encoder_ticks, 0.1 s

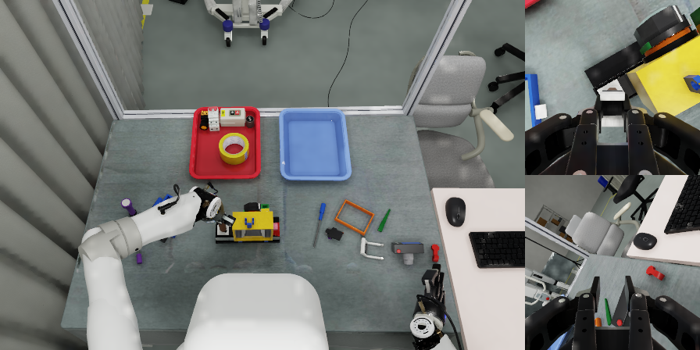R joints 29 -49 5 -102 -27 7 -36, 317 -519 163, 86 -44 -26, -46 -45 -77, 32. L joints -78 23 -100 -76 3 24 -53, 484 106 151, 23 -13 -97, -47 -88 0, 22. Camera -14 -23 1292, 49 0 -87, 1 -100 0
2375,1490,2108,889,1736,2127,1643,32,1161,2309,913,1188,2079,2321,1444,22

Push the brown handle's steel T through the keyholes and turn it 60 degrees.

2375,1490,2108,889,1736,2127,1643,32,1169,2305,910,1198,2076,2313,1450,0
